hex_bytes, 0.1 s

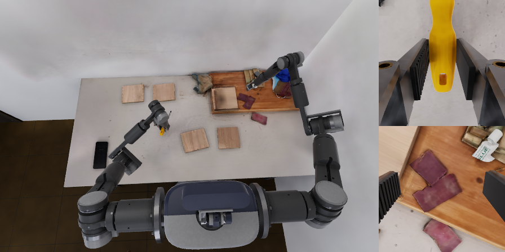R 367 1112 641, -11 97 20, 88 0 47, 73. L -178 1226 415, 0 100 -2, 94 0 -33, 25. Camera 1284, -1 94 33, 100 1 0

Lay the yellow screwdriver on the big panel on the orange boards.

80080080080080080000F80B8097C6800800800FFF
